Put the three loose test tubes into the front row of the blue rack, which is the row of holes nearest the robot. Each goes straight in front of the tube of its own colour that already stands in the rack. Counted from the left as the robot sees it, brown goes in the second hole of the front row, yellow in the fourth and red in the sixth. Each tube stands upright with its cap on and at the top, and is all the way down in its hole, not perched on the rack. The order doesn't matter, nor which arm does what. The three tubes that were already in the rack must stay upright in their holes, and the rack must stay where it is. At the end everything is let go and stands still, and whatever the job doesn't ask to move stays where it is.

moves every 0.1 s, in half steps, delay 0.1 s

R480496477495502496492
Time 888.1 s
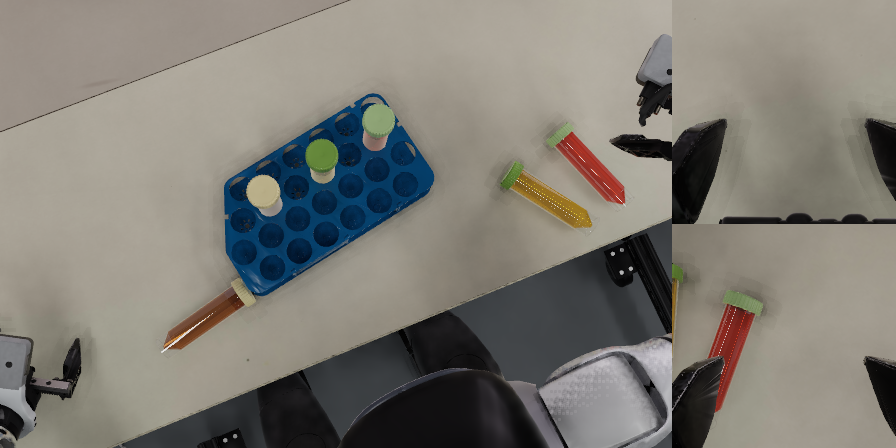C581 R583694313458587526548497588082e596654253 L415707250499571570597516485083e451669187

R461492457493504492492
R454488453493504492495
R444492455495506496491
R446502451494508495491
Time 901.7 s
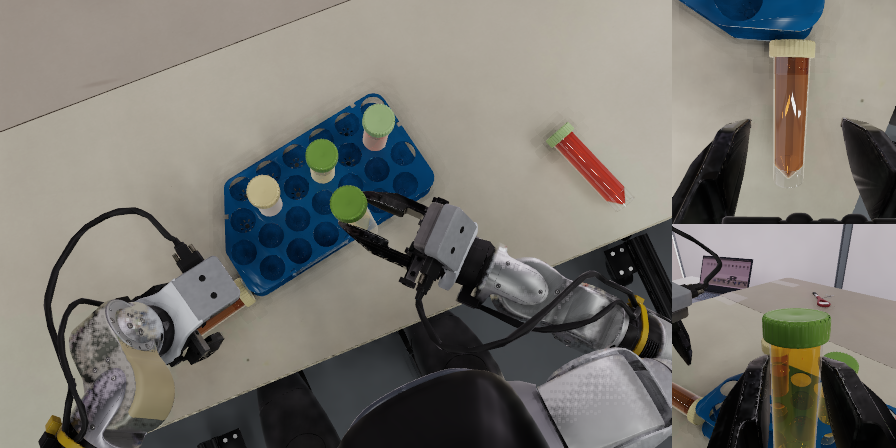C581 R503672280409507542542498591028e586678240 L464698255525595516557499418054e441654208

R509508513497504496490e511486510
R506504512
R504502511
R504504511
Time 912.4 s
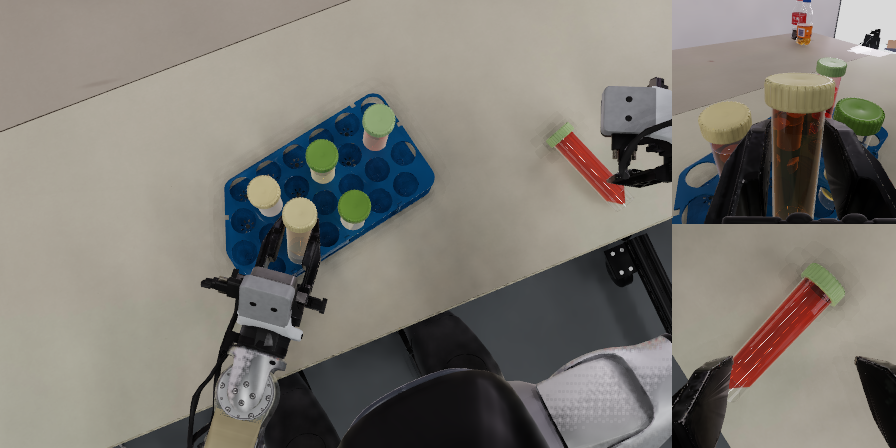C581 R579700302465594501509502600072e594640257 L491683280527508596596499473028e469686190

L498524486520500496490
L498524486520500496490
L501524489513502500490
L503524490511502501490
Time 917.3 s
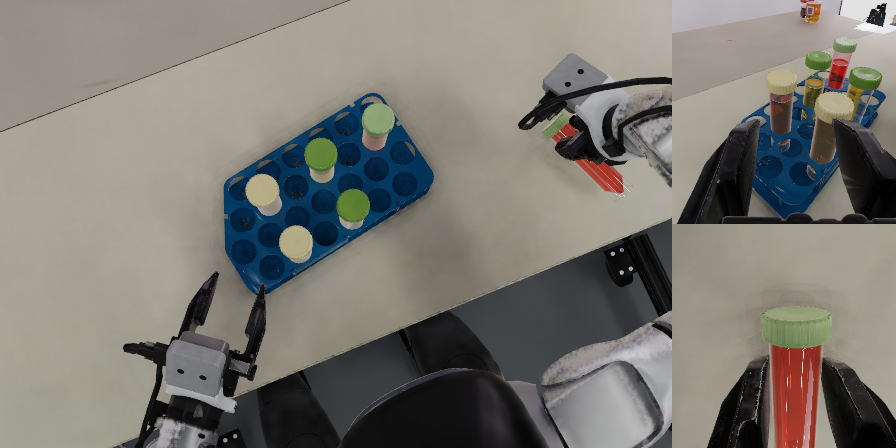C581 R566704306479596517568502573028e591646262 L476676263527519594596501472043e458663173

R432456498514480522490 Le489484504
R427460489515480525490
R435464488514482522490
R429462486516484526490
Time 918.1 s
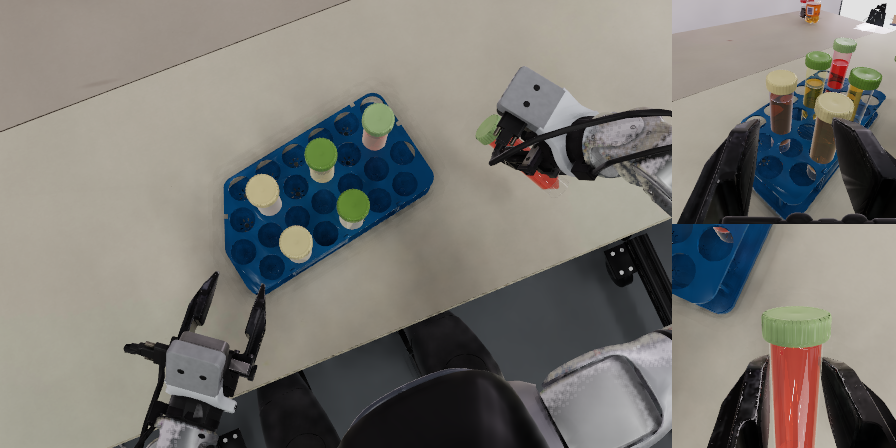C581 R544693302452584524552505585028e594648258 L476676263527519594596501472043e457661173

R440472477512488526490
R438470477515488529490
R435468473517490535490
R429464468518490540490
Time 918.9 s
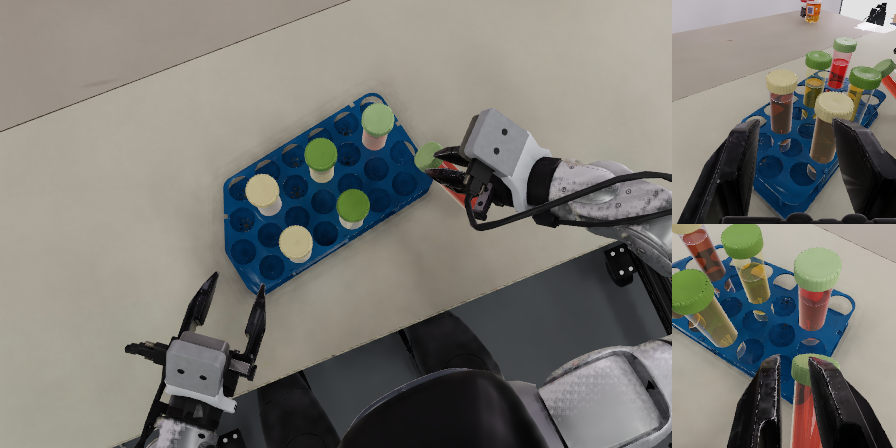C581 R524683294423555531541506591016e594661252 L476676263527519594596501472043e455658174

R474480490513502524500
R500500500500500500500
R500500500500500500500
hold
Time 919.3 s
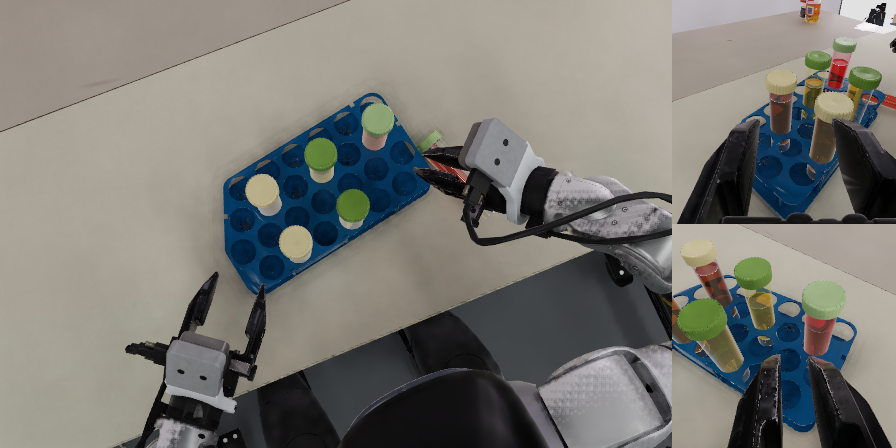C581 R523682295420549535542504590016e593665249 L476676263527519595596501472043e454657174

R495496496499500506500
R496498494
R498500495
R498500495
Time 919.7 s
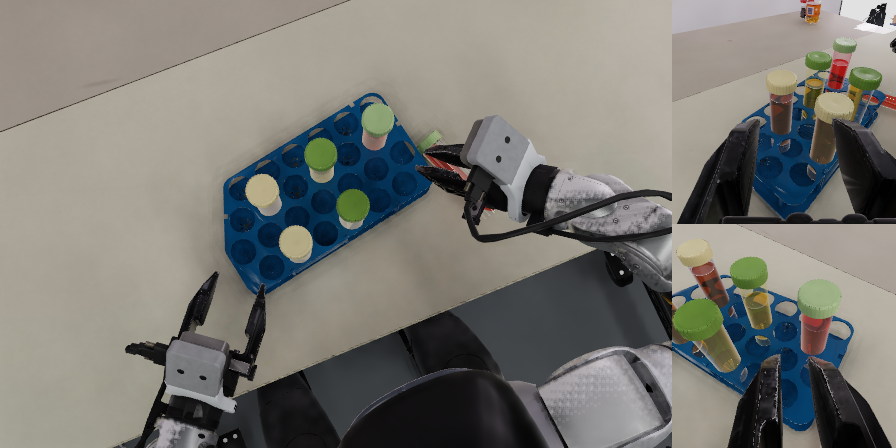C581 R522681294419547536543505590016e594664250 L476676263527519594596501472043e454657174

R496502494
R514504498489502495509
R533506501480506486509
R553522506468510478515
R563534508465512476511
R561542507463512475516
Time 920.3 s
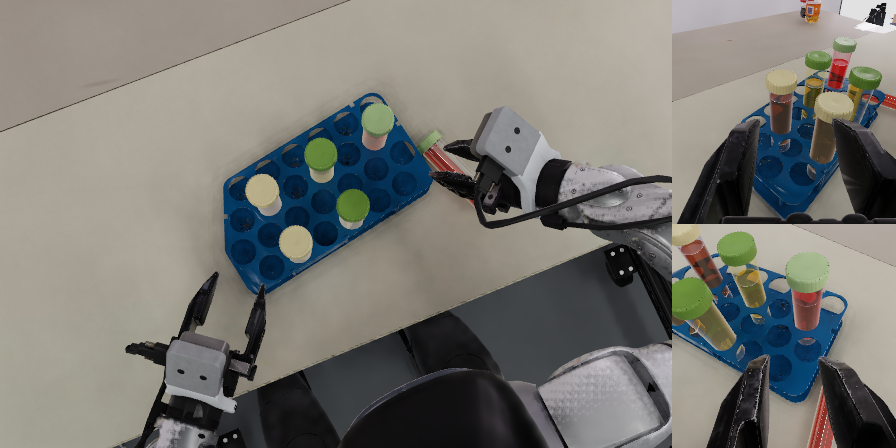C581 R530684295427561531547511587033e595659251 L476676263527519594596501472043e454657174

R553542506465512476511
R536530504475510483506
R525528503476508486500
R521528503478508485500
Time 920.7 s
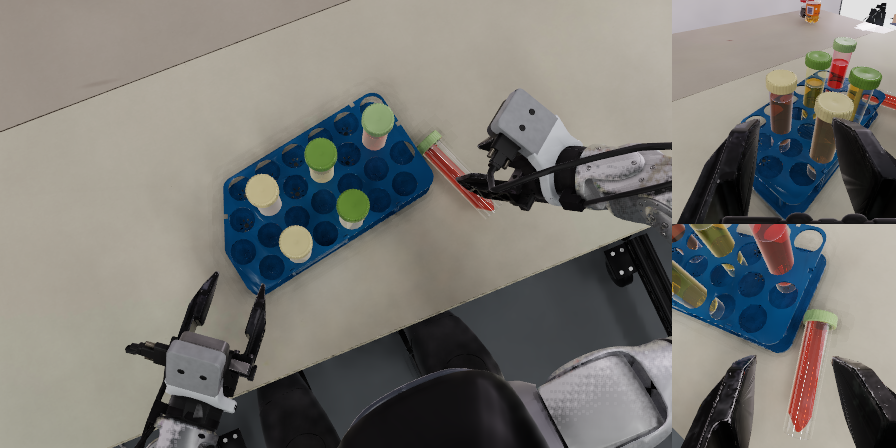C581 R537690296437574524553519583044e595654254 L476676263527519594596501472043e454657174

R521528503477508484500
R518524500481506489500
R512520499483506489500
R509518500481506489500
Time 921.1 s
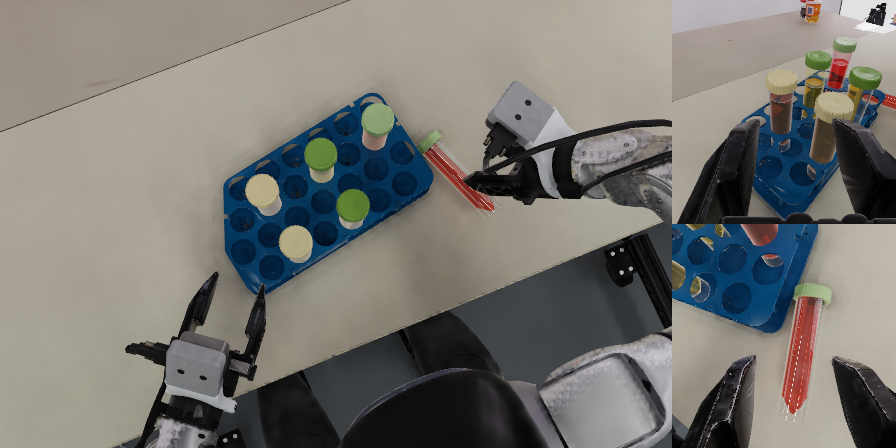C581 R539694296444581518557523579044e594651258 L476676263527519594596501472043e454657174

R507518499479508488500
R510522498478508485500
R507518495485506490500
R506514496482506487500
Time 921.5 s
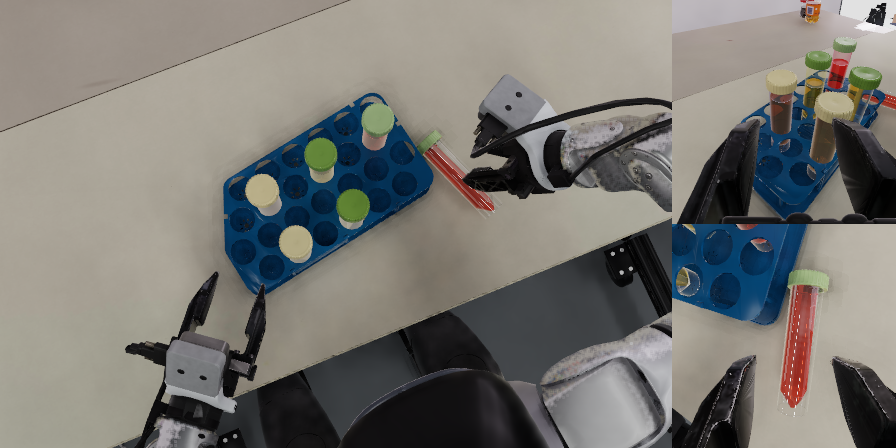C581 R540696296450586511561526575044e591650263 L476676263527519594596501472043e454657174

R504512495478508485500
R504508497481506489500
R507512490486504493500
R505508494493502497500
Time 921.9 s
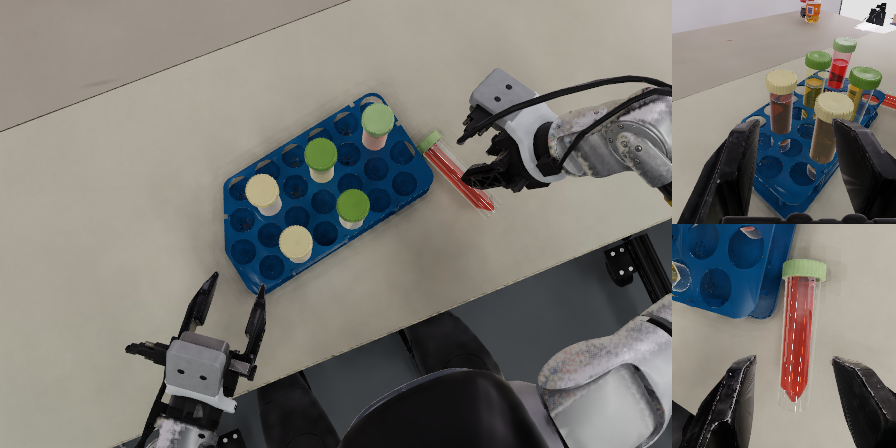C581 R540698296457590505565527571044e588649267 L476676263527519594596501472043e454657174

hold
hold
R497496501
R497496501
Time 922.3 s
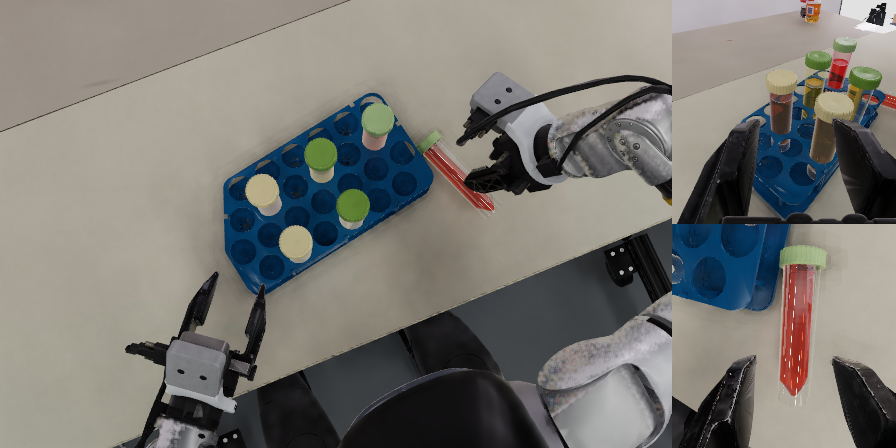C581 R540698296457590504565528571044e588650267 L476676263527519594596501472043e454657174

hold
hold
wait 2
R496512503491500491500
R492524503482500482500
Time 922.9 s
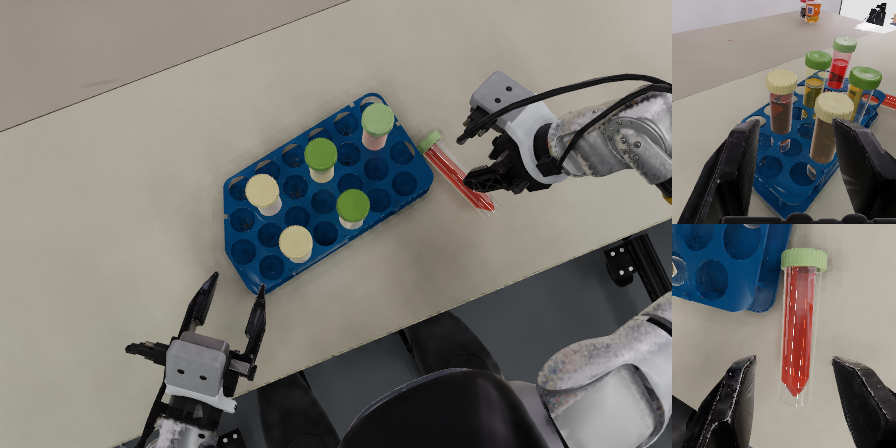C581 R540698297457590504565528571044e586650269 L476676263527519594596501472043e454657174

R494538499473500473500
R504552491466500466500e438504550
R507552490473500473500e454500535
R512554488482502478500
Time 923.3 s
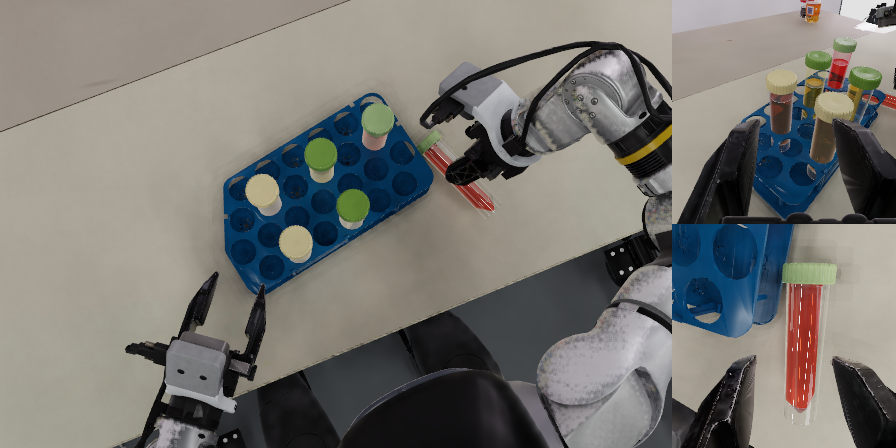C581 R536703297469594489568530567044e578652276 L476676263527519594596501472043e454657174

R506548492492502489500
R496532498
R501518503e499494502
R502510501e502490501
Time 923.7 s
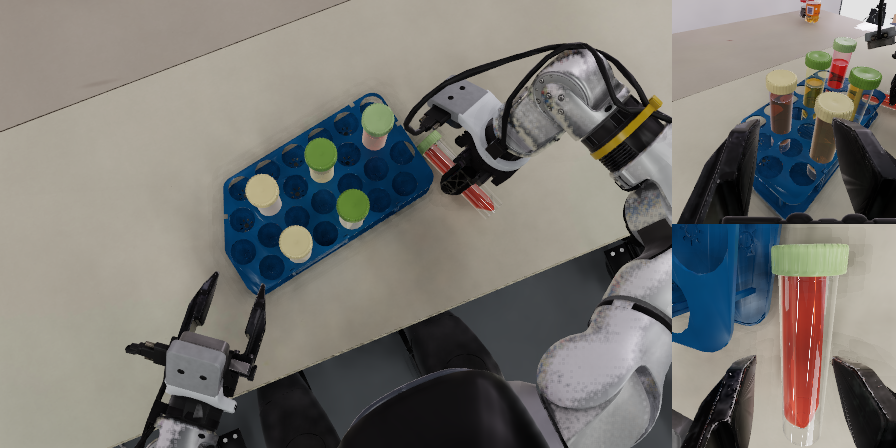C581 R536709296473595486570529565044e575653278 L476676263527519594596501472043e454657174

R504504502501500498471
R497500496500498500471
R498498499500498500483
R498498499502498501488
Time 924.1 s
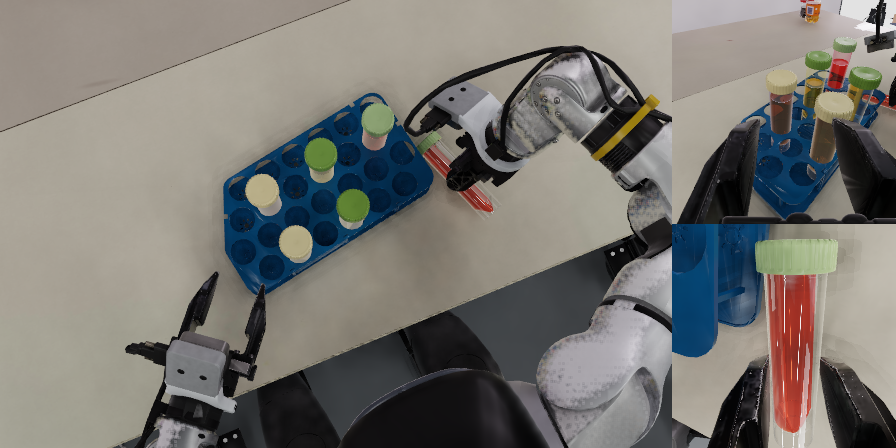C581 R537710296474596486570528565028e575653278 L476676263527519594596501472043e454657174

R499498502502498501488
R499500502502500501488
R509480504510500507490
R516460508520500514490
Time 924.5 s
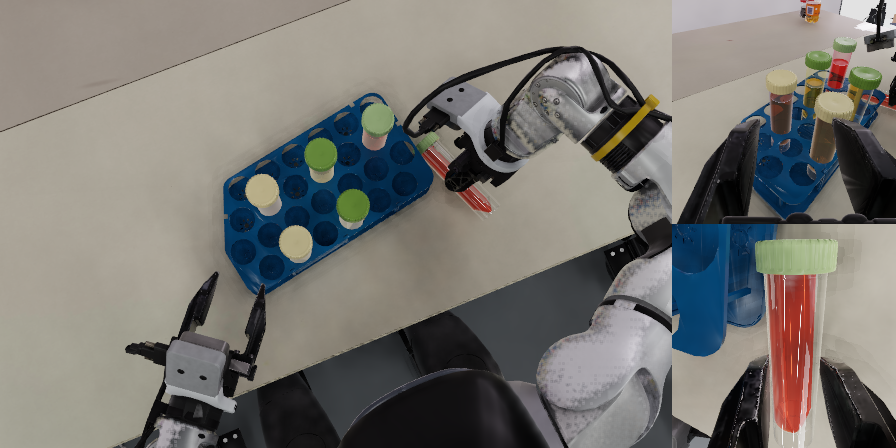C581 R537709296473596488570528566028e578651276 L476676263527519594596501472043e454657174

R512436503528498525490
R497422501532496531490
R480418495535496533490
R461420490536496535490
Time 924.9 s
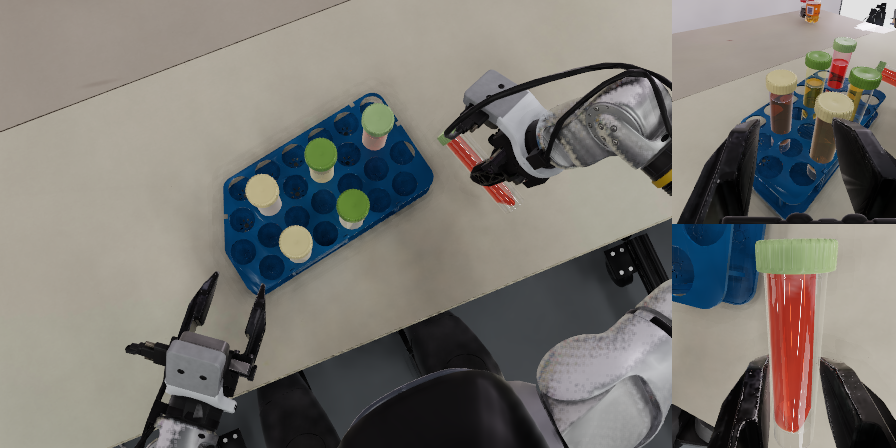C581 R543699297463593505568524570028e586640268 L476676263527519594596501472043e454657174

R441432485535494537490
R433442487538496536490
R423454489538496541490
R431466487536498540490
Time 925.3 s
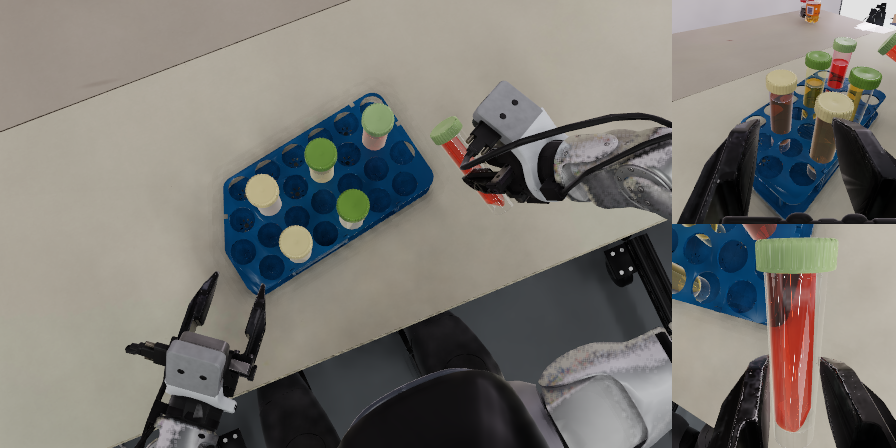C581 R534689294447581523562519577028e588626260 L476676263527519594596501472043e454657174

R446478487533500538490
R461482490534500530490
R478490494522500519490
R481492493522500519490
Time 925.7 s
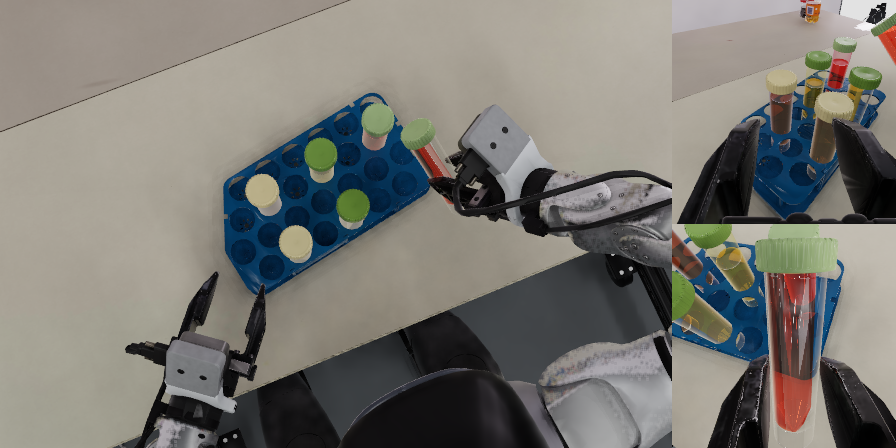C581 R526685292432564537558516580028e587623259 L476676263527519594596501472043e454657174

R484496492523500520490
R484496492521500517490
R487492494524498518490
R488492492527498522490
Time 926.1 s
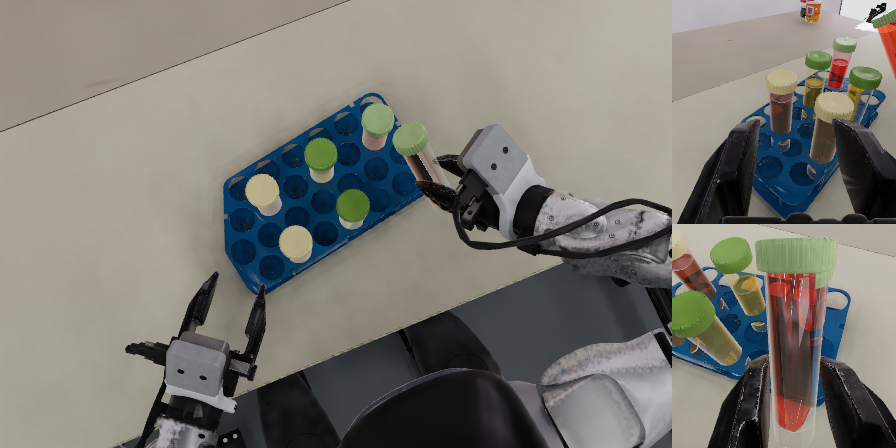C581 R523684292427551545558511581028e589629260 L476676263527519594596501472043e454657174

R490492488533498527490
R496488489536500526490
R500490487532498525490
R503492484530498521490
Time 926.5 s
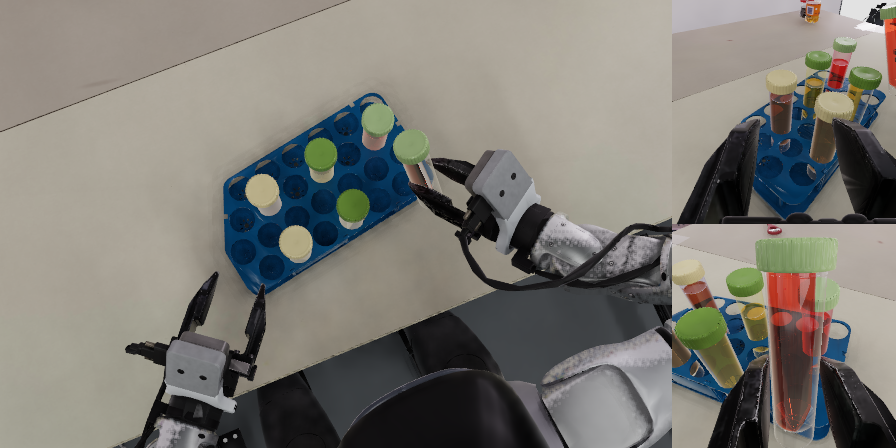C581 R522682291420529553557505582028e592638260 L476676263527519594596501472043e454657174

R504496487518498513490
R503498488509496504490
R502500492
R500504491
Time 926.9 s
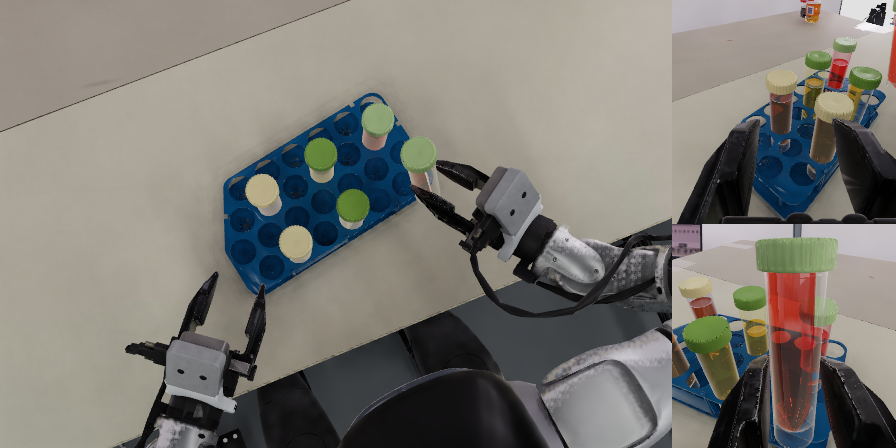C581 R522681291419520555556500583028e593643259 L476676263527519594596501472043e454657174

R500504491
R500504491
R500504491
R500502496
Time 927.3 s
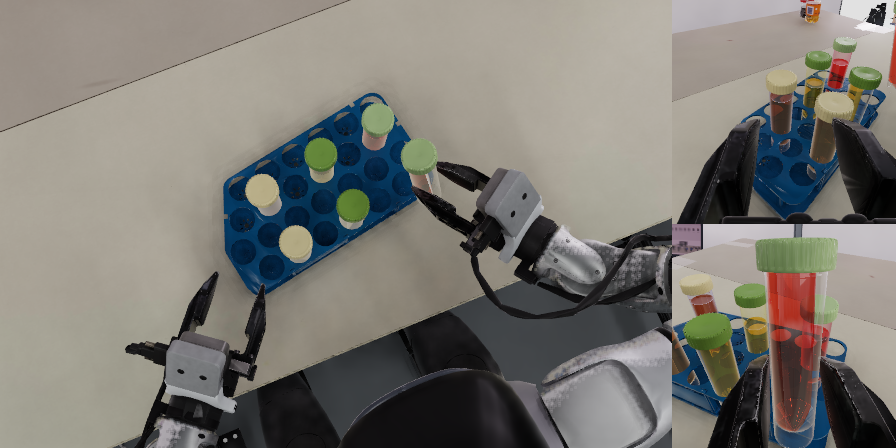C581 R522682290419521554556500583028e593643259 L476676263527519594596501472043e454657174

R499500497
hold
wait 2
R487516509501502503490
R473532523503502504490
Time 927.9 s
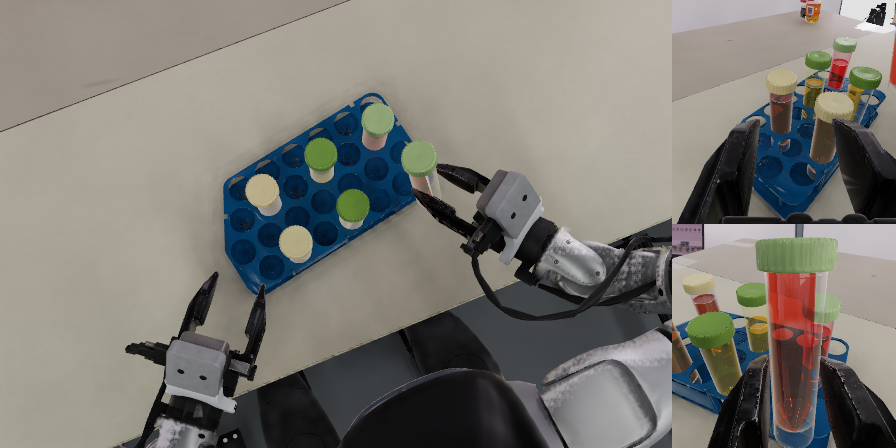C581 R521682290418519554556502583028e593645259 L476676263527519594596501472043e454657174

R473536527
R482534523504500495490
R489524514
R492518512
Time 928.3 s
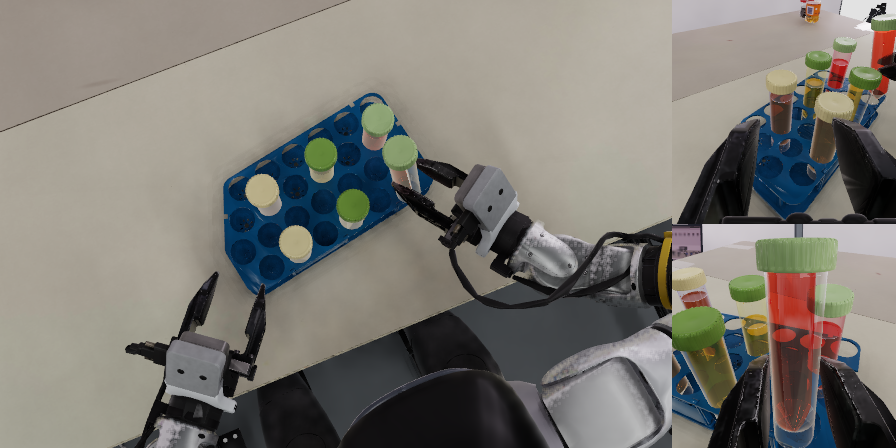C581 R517687293418517555556503583028e592654260 L476676263527519594596501472043e454657174

R500524504505500498490
R506536501
R512544494507500503490
R516550494509500504490
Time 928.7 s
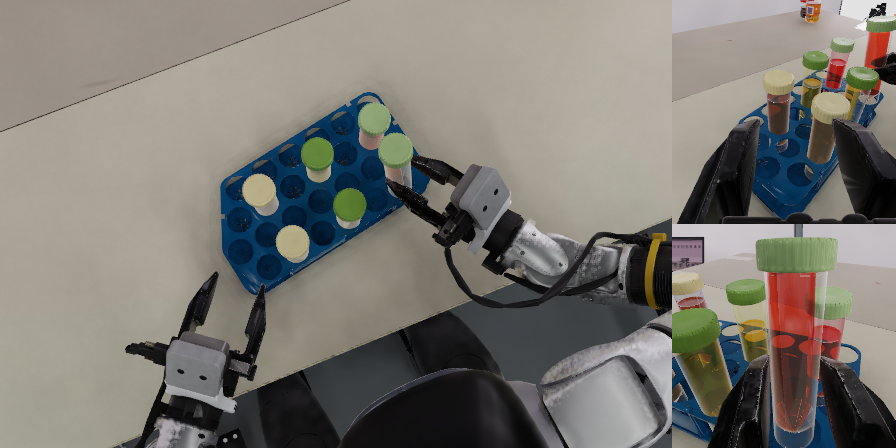C581 R516687294417508556556503583028e591660259 L476676263527519594596501472043e454657174

R517552493509500504490
R514552494504500495490
R513554495502500492490
R513560495500500491490
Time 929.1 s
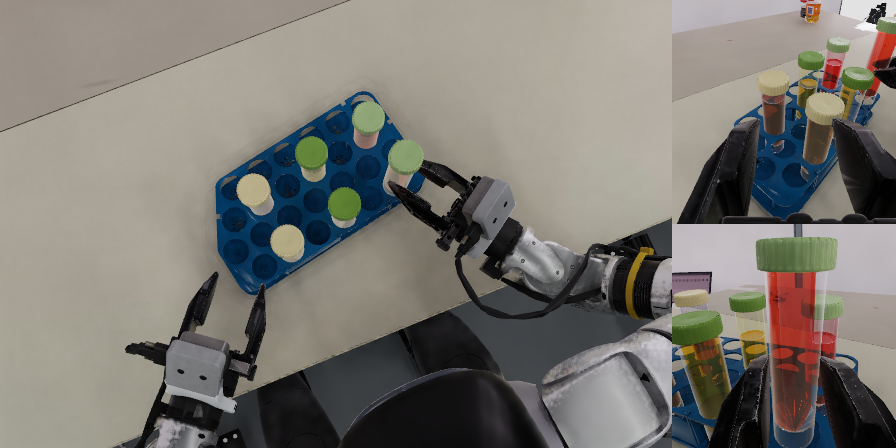C581 R517687293417493556555503583028e589667256 L476676263527519594596501472043e454657174

R514564494500502491490
R514570494501502489490
R512570494497500483490
R510568494493500479490
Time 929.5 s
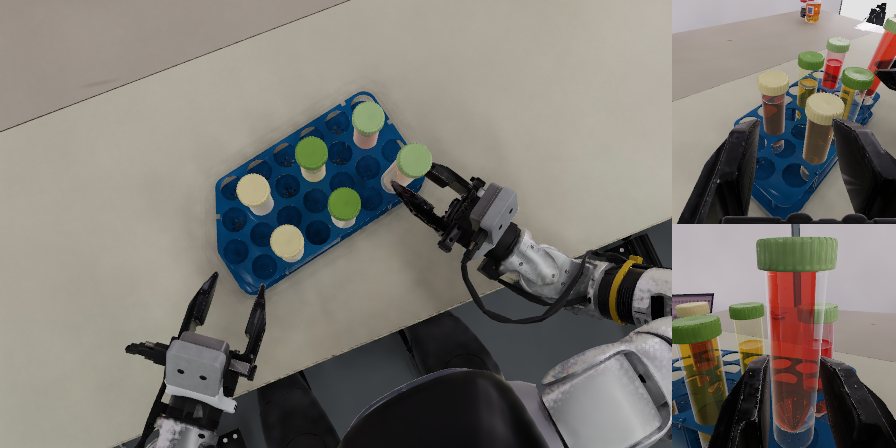C581 R518688293419481555556503583028e587672254 L476676263527519594596501472043e454657174

R508568493488500474490
R507566495486502473490
R507566495486502473490
R507566495486502473490
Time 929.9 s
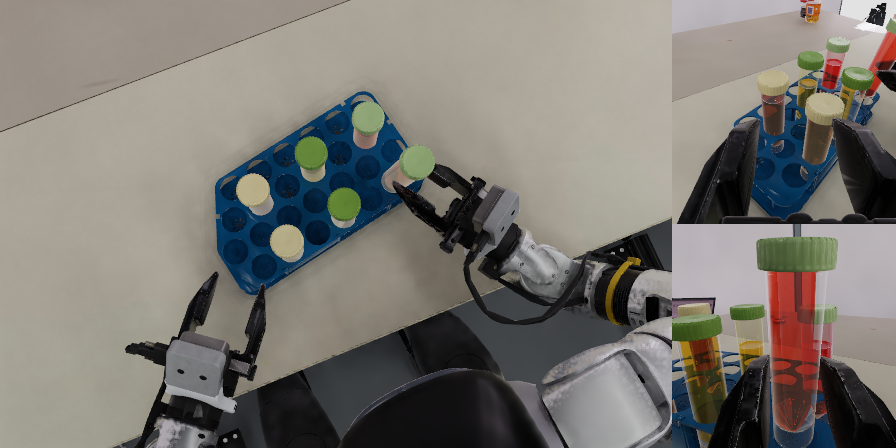C581 R518688293419481555556503583028e586673254 L476676263527519594596501472043e454657174

R507566495488502474490
R507566495488500474490
R507566495488500474490
R504548497484502470490
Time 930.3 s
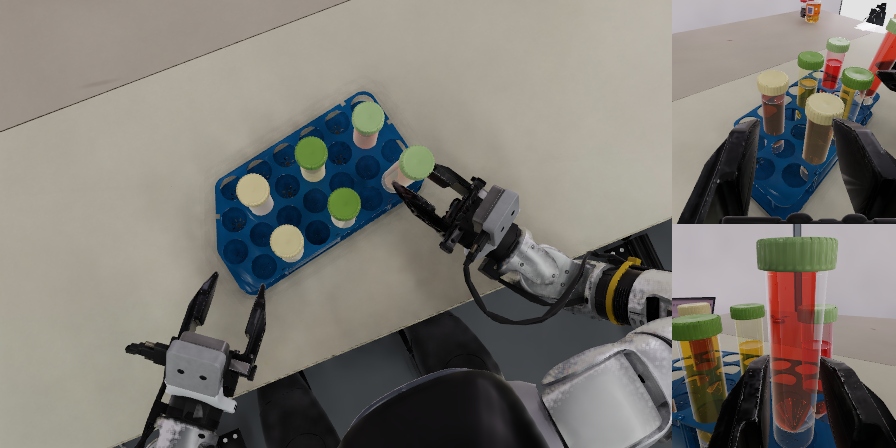C581 R518688293418481555555502583028e587671254 L476676263527519594596501472043e454657174

R501528498481502466490
R498508499478502463490
R492444507486502487490
R495434506485502486490
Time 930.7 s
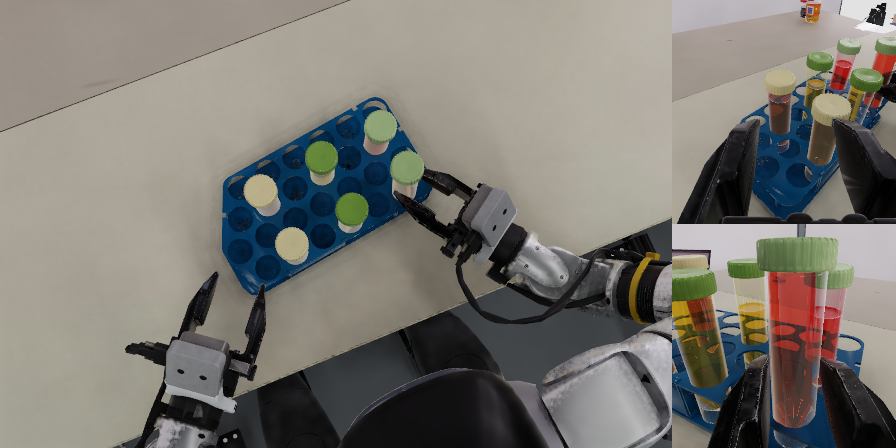C581 R518690292416505555555499584028e591662256 L476676263527519594596501472043e454657174

R503440499483502481490
R507462495487502485490
R507482490490502493490
R511496492493502497490
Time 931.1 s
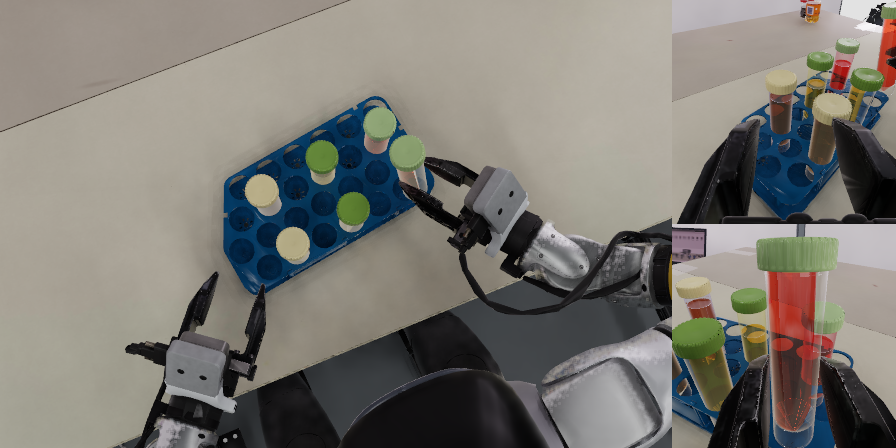C581 R519683292418517554555500583028e593648259 L476676263527519594596501472043e454657174

R515496496496502494490
R513494495495500496490
R511496496
R504498500
